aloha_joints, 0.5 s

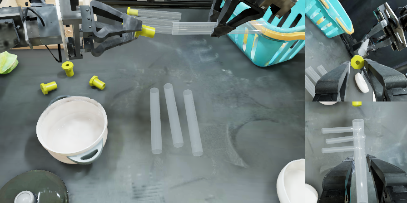R joints -17 -14 28 11 48 -23, 76 -101 185, 0 48 -88, 100 2 1, 18. L joints 3 1 54 -19 -53 -48, 71 24 178, 30 -95 -8, -47 -21 86, 21. Camera -266 1 426, 62 -2 -78, 0 -100 2
[0.048, 0.022, 0.948, -0.338, -0.931, -0.841, 0.33, -0.300, -0.246, 0.491, 0.196, 0.833, -0.397, 0.28]

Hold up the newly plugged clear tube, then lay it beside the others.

[0.045, 0.061, 0.905, -0.355, -0.960, -0.805, 0.00, -0.299, -0.245, 0.486, 0.201, 0.827, -0.396, 0.00]
